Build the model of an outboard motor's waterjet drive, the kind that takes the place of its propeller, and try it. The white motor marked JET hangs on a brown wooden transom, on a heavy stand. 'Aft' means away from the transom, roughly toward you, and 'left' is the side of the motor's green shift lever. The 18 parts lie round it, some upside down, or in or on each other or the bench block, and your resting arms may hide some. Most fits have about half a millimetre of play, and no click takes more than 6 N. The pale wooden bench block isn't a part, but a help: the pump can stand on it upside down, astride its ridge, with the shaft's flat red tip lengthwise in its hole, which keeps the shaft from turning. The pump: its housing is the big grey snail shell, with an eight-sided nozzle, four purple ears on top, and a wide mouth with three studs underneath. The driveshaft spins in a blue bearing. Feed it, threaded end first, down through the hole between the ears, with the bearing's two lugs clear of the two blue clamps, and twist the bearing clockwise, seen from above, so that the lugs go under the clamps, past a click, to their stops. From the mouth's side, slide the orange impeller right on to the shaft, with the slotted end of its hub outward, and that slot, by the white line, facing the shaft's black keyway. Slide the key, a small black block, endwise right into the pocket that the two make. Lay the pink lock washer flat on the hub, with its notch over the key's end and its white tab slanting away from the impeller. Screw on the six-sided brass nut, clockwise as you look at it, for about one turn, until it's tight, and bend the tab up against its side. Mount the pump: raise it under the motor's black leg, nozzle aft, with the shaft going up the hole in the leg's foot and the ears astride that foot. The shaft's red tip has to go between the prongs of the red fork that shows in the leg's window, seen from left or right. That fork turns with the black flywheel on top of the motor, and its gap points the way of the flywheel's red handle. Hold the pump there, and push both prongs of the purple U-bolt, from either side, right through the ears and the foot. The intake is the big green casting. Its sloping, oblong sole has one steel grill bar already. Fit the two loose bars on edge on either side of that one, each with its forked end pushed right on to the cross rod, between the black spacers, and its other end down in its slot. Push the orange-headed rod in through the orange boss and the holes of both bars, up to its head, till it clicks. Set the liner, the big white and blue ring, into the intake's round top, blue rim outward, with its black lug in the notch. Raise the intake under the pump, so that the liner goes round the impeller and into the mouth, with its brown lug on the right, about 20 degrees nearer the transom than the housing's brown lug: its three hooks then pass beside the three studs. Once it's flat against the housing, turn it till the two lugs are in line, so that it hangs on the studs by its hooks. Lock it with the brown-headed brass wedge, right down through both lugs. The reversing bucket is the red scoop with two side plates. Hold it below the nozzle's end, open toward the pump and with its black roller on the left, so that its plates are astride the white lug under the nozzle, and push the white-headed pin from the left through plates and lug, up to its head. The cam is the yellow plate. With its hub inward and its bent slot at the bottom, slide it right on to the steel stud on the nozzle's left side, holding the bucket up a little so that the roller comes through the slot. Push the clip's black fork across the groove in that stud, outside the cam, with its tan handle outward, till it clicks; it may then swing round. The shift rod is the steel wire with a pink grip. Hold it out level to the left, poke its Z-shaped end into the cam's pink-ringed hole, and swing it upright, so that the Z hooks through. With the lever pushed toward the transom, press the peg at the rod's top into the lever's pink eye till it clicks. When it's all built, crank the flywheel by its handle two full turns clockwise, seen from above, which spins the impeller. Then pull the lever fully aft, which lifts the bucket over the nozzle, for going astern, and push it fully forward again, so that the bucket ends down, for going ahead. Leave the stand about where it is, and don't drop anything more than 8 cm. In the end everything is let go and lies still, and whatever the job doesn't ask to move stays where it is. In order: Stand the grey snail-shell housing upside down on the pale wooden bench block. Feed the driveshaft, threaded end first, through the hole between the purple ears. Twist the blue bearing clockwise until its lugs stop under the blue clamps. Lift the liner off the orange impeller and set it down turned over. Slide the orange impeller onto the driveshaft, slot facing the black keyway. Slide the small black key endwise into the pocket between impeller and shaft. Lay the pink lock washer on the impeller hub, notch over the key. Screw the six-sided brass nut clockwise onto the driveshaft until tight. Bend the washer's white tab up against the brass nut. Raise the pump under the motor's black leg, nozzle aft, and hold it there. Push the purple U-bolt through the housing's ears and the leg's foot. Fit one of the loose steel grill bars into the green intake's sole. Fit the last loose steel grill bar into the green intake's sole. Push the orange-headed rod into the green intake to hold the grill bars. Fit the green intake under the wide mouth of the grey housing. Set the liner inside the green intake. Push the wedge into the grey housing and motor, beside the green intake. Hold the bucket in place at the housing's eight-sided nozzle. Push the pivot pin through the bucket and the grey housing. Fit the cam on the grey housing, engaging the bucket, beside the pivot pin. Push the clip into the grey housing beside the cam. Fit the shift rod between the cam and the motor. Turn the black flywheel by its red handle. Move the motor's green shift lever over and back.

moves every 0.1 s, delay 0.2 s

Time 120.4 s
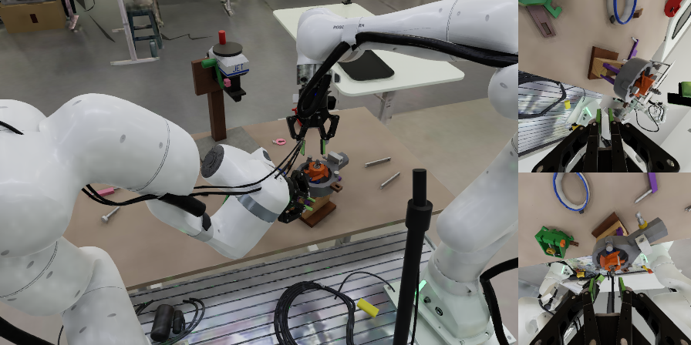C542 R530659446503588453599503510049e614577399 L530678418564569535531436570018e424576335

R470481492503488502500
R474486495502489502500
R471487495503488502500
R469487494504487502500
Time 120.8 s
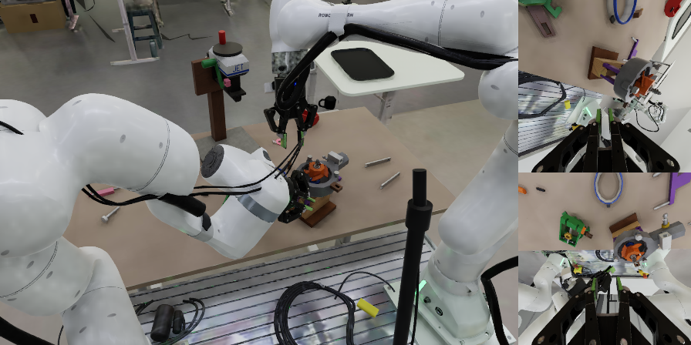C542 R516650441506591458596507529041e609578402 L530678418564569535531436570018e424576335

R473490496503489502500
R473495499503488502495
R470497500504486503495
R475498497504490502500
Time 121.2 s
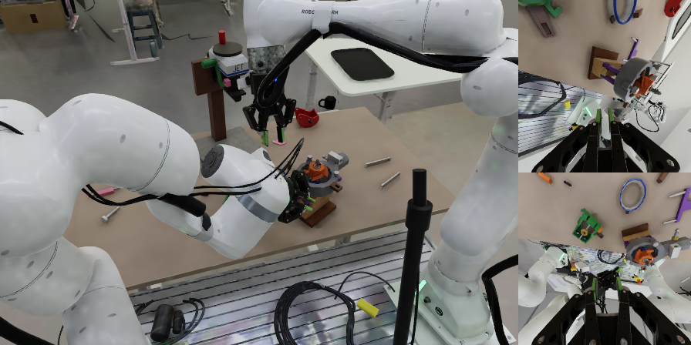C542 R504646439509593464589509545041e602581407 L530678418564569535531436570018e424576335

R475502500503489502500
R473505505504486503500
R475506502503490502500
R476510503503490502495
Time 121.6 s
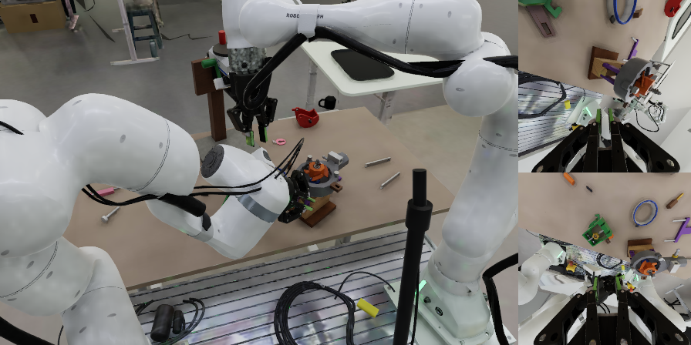C542 R493646439511595470578511562036e595584412 L530678418564569535531436570018e424576335

R476511507504487503495
R476512504504490502500
R478518504503491502500
R479517510504488503500
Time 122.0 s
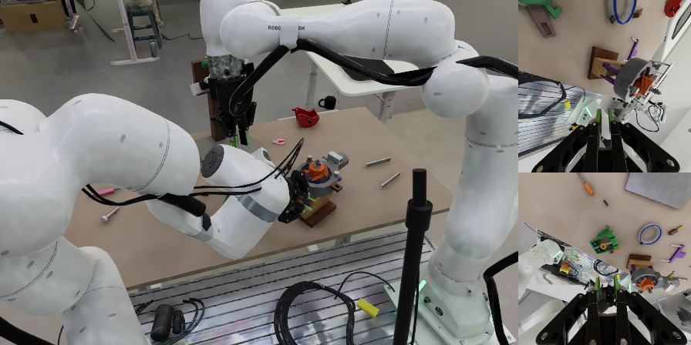C542 R483650440511597477566510574031e587589416 L530678418564569535531436570018e424576335

R479519508504489503500
R478524507503490502495
R481524511503489503495
R480525512504489503500
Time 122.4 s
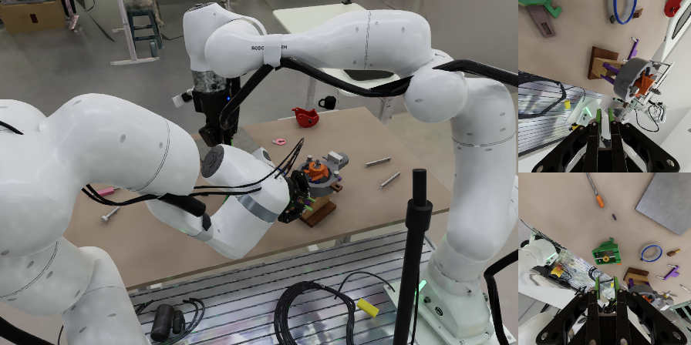C542 R474658442510598483553509584031e580594419 L530678418564569535531436570018e424576335

R480528510504489503500
R482529511504490502500
R483529512503490502500
R484530513503491502500
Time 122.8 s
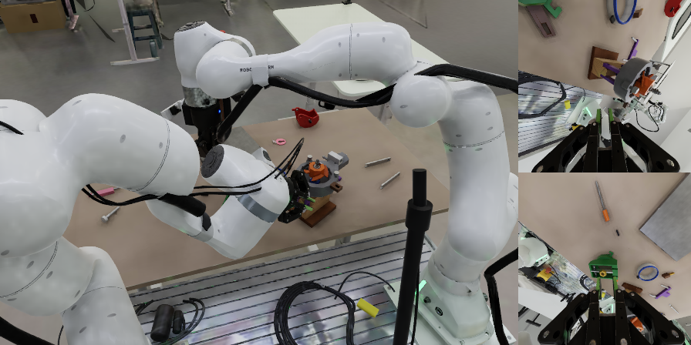C542 R466669447508599488538508592026e575599422 L530678418564569535531436570018e424576335

R485530513503491502500
R486530513503491502500
R486531512503492502500
R487532513503492502500
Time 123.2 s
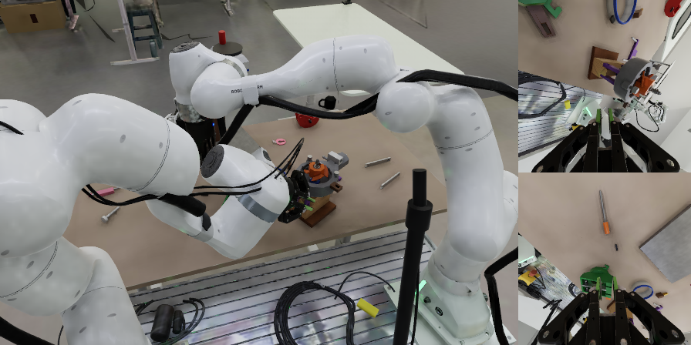C542 R460682452506600493525505597026e570605424 L530678418564569535531436570018e424576335

R488530512503492502500
R493518508502496501500
R494515506502497501500
R495514507502496501500
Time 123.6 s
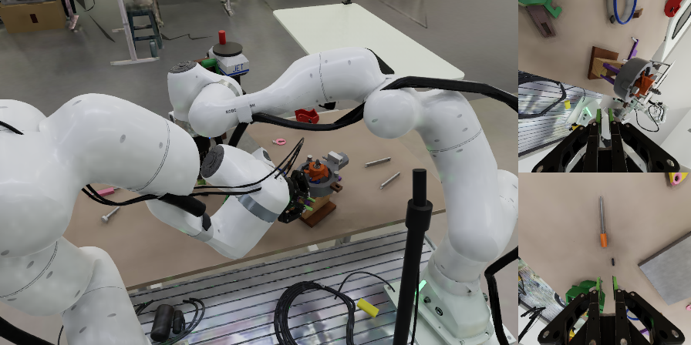C542 R455695456504600496514503599026e566610427 L530678418564569535531436570018e424576335

R493520507502495501500
R495518507502496501500
R495511505502497501500
R497506503
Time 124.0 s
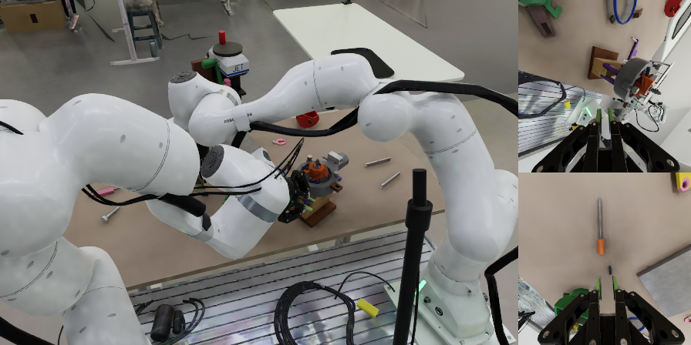C542 R453701459502600498508502600026e565613428 L530678418564569535531436570018e424576335

R498508502
R498508503501499500500
R497507503501498500500
R497507503
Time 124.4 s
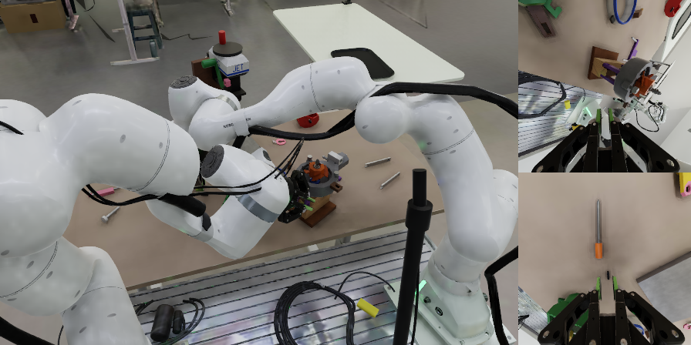C542 R452704460501600499506501600026e564615428 L530678418564569535531436570018e424576335

R497507503501498500500
R498505503
R499502501
hold
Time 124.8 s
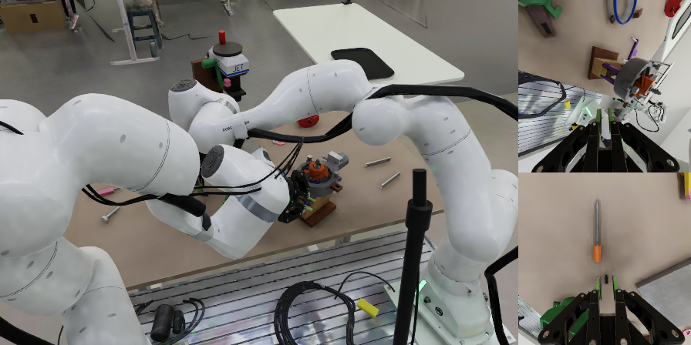C542 R451707461501600499503501600026e563616429 L530678418564569535531436570018e424576335

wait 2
R500502500
R501504500
R501507499
R500509499501499500500
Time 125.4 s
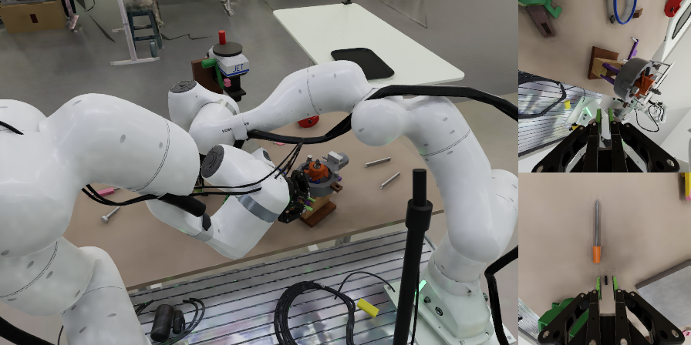C542 R451708461501600500503500600026e563617429 L530678418564569535531436570018e424576335

R500509499
R500508500
R500507500
R500505500
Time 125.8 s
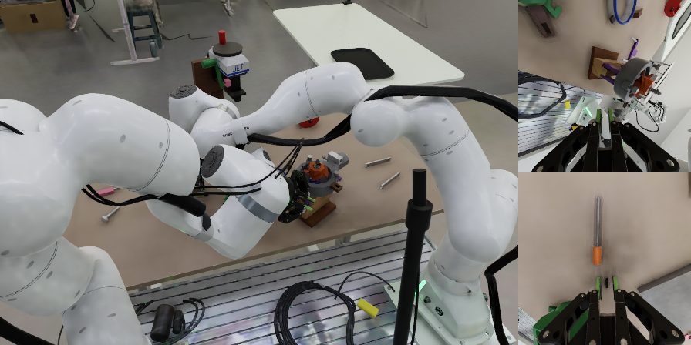C542 R451711461501600501502499600026e562617429 L530678418564569535531436570018e424576335

R500504500
R500503500
R500502500
hold
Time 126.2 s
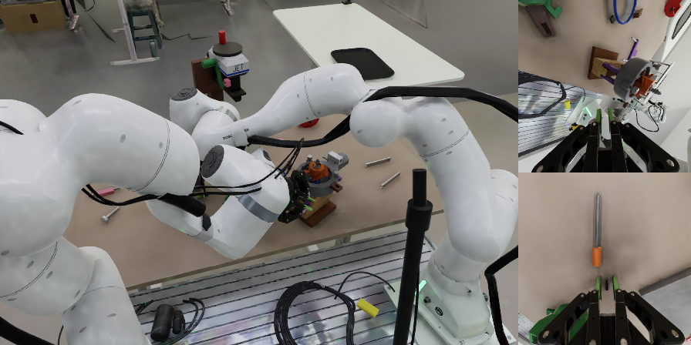C542 R451712461501600501502499600026e562618429 L530678418564569535531436570018e424576335

R499501500500500501473
R499501500500500501473
R501501500500500500476
R502500500500500500486
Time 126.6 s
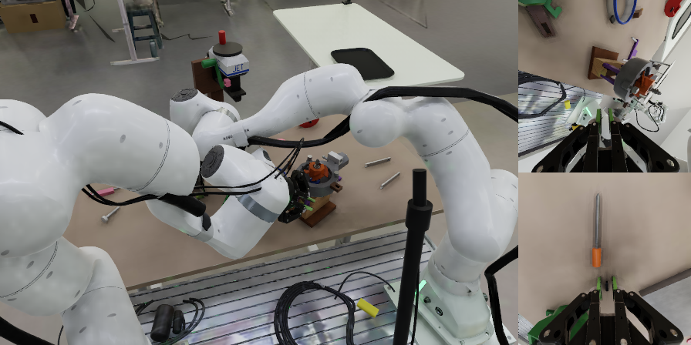C542 R451713461500600501502499600019e562618429 L530678418564569535531436570018e424576335

R501500500500500500495
R501500500500500500495
R500500500500500500495
hold
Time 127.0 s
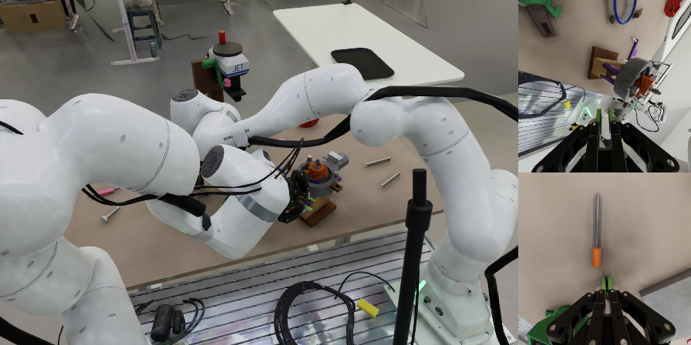C542 R451713461500600501502499600005e562617429 L530678418564569535531436570018e424576335

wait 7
R500496500
R500493500
R505481498499499501495
R510472496
R518467493498498504495
R521470492497498505495
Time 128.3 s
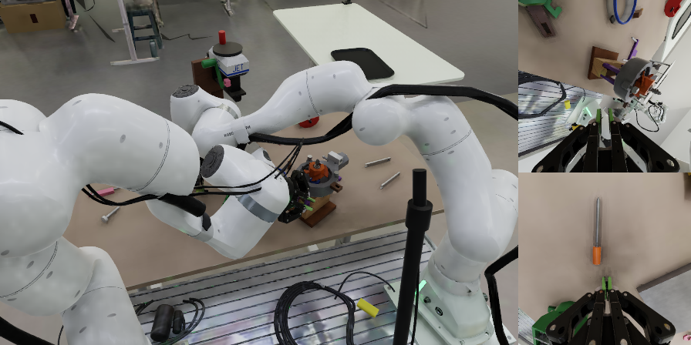C542 R451708461499600501501499600005e564614428 L530678418564569535531436570018e424576335

R522476492497498506495
R522476492497497506495
R522475490497497507495
R525474491497497507495
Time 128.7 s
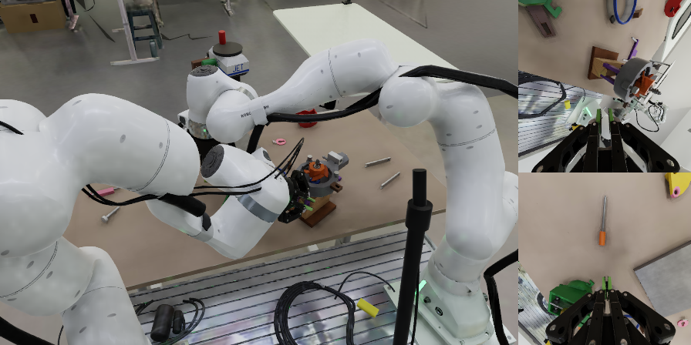C542 R459695459492600498498502600005e575601426 L530678418564569535531436570018e424576335

R516485495498498504495
R515486494497498505495
R517483492496496508495
R528474492496496510495
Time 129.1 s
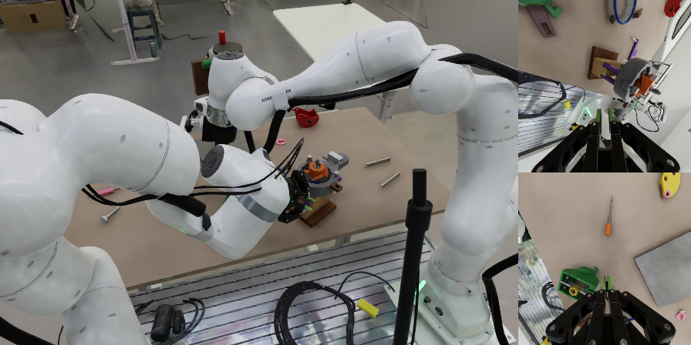C542 R467686457485599494495505600005e587591422 L530678418564569535531436570018e424576335

R520483493498498505495
R515488492497497506495
R518486493496496509495
R530478495496496512495
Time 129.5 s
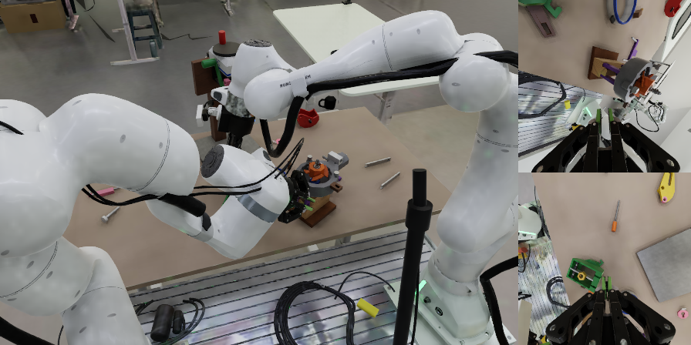C542 R474678454475596489489509599005e597584414 L530678418564569535531436570018e424576335

R531477490496495512495
R527481489494494513495
R524486495495495511495
R526485495495495512495
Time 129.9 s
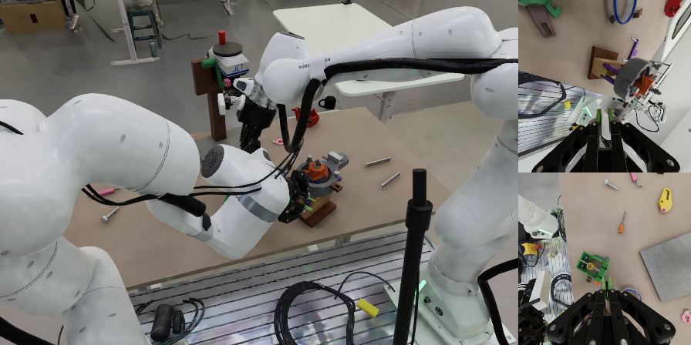C542 R485670452461590481481512597005e606579402 L530678418564569535531436570018e424576335

R527484491495494513495
R524488494495495511495
R524487495495495511495 L498500502501502500500
R523486492495494513495 L496500503502505501500
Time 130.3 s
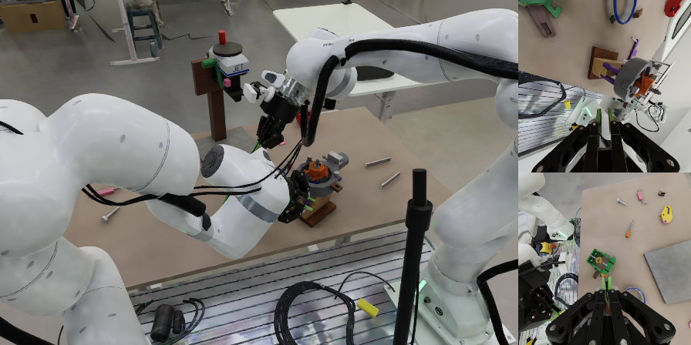C542 R495663451448581472472515595005e613577391 L530678418564569535531436570018e424576335

R522488495496496511495 L496500502502504501500
R523487494496496511495 L493500503503507502500
R523487492495494513495 L492500504505511503500
R523489496495495511495 L492500505503509502500
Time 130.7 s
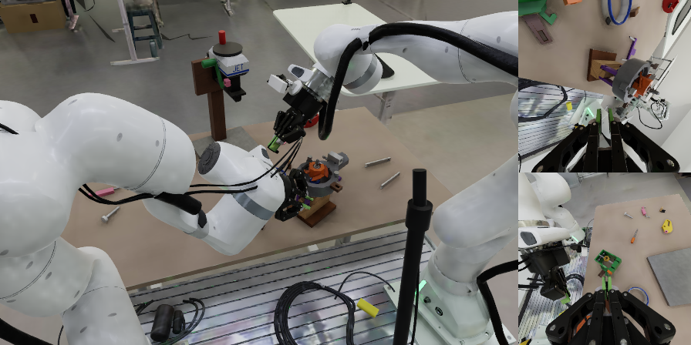C542 R505658449439570463463516592005e618577385 L528678419564569533536434566018e423576334

R524489497495495511495 L490500505503510502500
R523487493495494513495 L491501504505514503500
R521490496495496511495 L490501505503510502500
R523491497496496511495 L490500505504510502500
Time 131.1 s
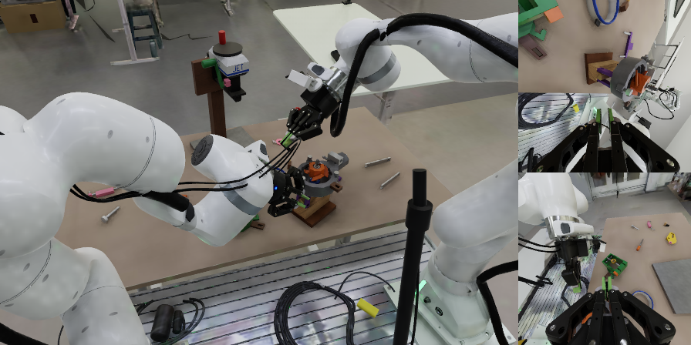C542 R514653447432556454453515587005e622577383 L525678421566570527548432555018e421576333

R521490492495493513495 L491500504506514504500
R531491496493493517495 L486500508506517504500
R531495500493493518495 L485500509506517504500
R523504499493493517495 L487499508507516503500
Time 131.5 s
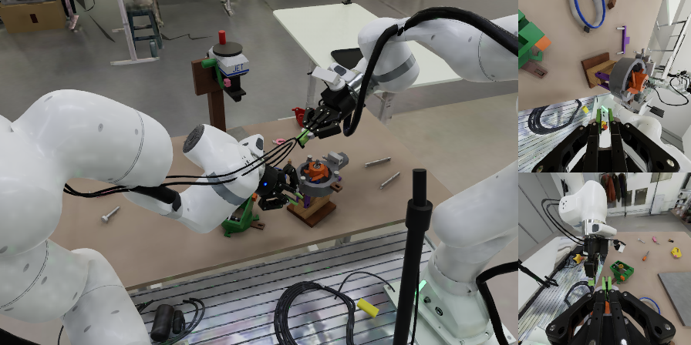C542 R524649446427539445444512582005e624577385 L521678423567571520561431540018e418576333

R520510500493493517495 L487500508507516504500
R517519504494493516495 L487500508506516504500
R513524505494493515495 L487500508506517504500
R507522505496494511495 L487500509506517504500
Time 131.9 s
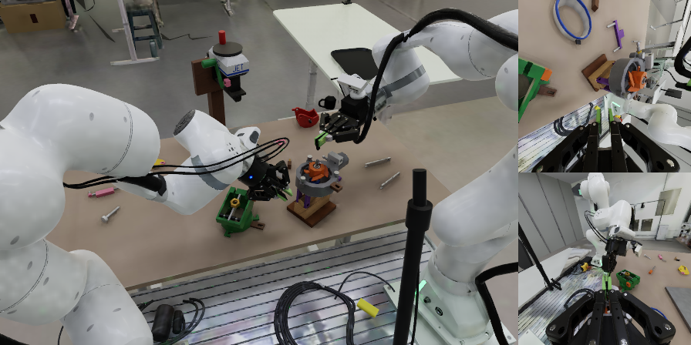C542 R534651446426515435435505575005e622577397 L515678426567574511572432517018e417576333

R504516504497496508495 L487500509506516504500
R502505501499498503495 L488500509506516504500
L487501509507516504500
R501498500 L487501509506516504500
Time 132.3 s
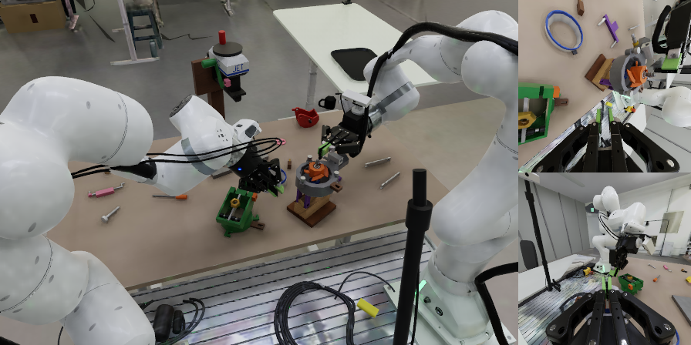C542 R537659447429500429429500571005e617580414 L510678429564577503577437492018e417576335

L489500507505514503500
L493500506503510502500
L494500505503508502500
L495500504503508502500
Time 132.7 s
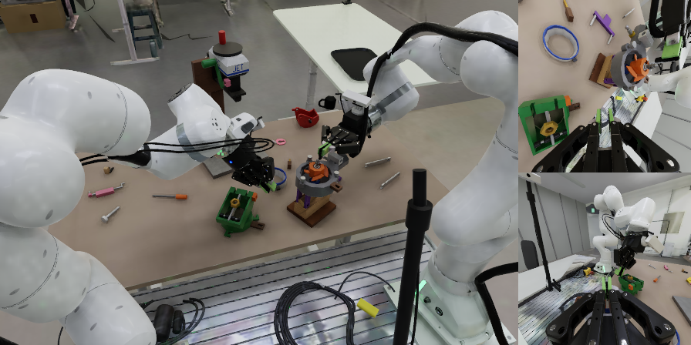C542 R537659447429500429429500571005e617580415 L505678432559580496576442471018e419576337

L493500505503508502500
L494500504503507501500
L495500504503506501500
L496500503502506501500
